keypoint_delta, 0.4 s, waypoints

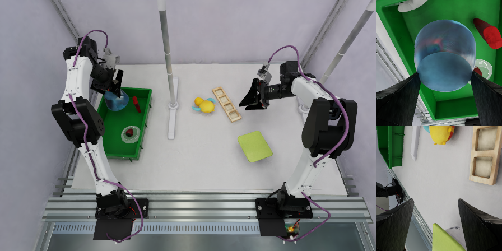R 213 713 506, -82 52 23, 57 79 23, 63. L -360 697 574, 12 95 30, 96 -4 -26, 68. Camera 847, -3 87 50, 100 4 0

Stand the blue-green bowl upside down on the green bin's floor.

R500501500496493498500502499 L502548500445507504522498480
